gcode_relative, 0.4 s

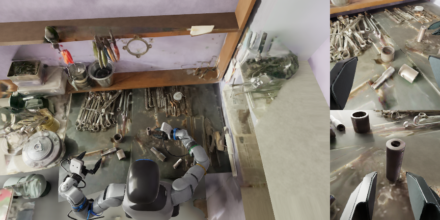R 349 -19 54, 23 91 -35, 97 -25 0, 34. L 164 273 195, 89 -38 -27, -38 -92 3, 82. Camera -105 -47 1119, 49 -2 -87, -1 -100 2

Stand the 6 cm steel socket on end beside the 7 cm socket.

T1 G91 G1 X-21.6 Y-27.3 Z5.8 A-9.0 B2.1 C8.1 S33.3
